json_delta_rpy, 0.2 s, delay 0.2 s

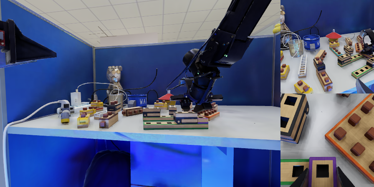R 425 -204 34, 70 0 -71, 0 -100 0, 31. L 217 190 193, 85 -53 1, -53 -85 0, 88. Camera -54 -23 124, 100 1 -4, 1 -100 -1

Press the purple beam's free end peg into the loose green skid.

{"right": {"position": {"x": 0.8, "y": -0.5, "z": 0.9}, "rotation": {"roll": -0.3, "pitch": -0.5, "yaw": -0.4}, "grip": 0.52}}
